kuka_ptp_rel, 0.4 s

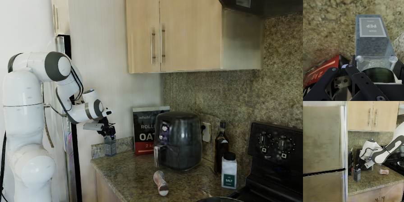R joints 7 0 32 -136 -21 158 30, 461 371 172, 39 15 -91, -43 90 -3, 58. Camera -46 -748 568, 60 79 -13, 79 -61 -2

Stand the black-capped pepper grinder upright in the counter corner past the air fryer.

PTP_REL {A1 4.73, A2 5.89, A3 -4.01, A4 2.52, A5 -9.80, A6 1.49, A7 9.34}
GRIP(18.3)
